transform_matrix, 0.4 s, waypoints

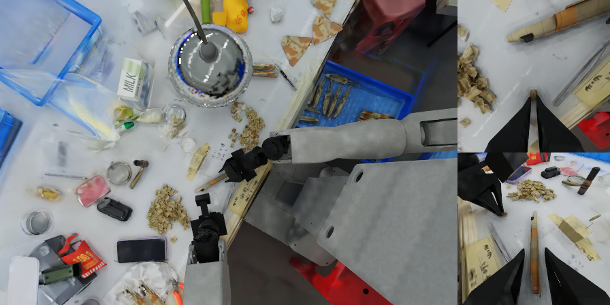R 366 71 30, 43 71 -56, 86 -52 1, 35. L 343 219 13, 14 -14 -98, -75 -66 -1, 10. Camera 358 54 868, 4 -7 -100, -87 -49 0
right matrix: 0.287 0.857 0.428 0.366 0.486 -0.516 0.706 0.071 0.825 0.006 -0.564 0.030; gripper: 0.035
left matrix: 0.641 -0.754 0.140 0.343 -0.741 -0.656 -0.141 0.219 0.198 -0.013 -0.980 0.013; gripper: 0.010

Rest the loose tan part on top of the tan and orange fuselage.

right matrix: 0.296 0.857 0.422 0.341 0.493 -0.515 0.702 0.034 0.819 0.000 -0.574 0.070; gripper: 0.042
left matrix: 0.641 -0.755 0.137 0.343 -0.738 -0.656 -0.158 0.210 0.209 0.000 -0.978 0.011; gripper: 0.004
